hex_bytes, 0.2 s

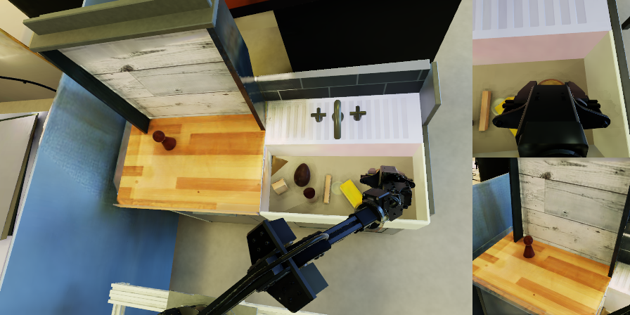R 110 733 179, 9 84 54, 99 0 -17, 40. Camera 792, -29 91 31, 95 30 0

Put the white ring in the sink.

7C97E8869800800800FFF
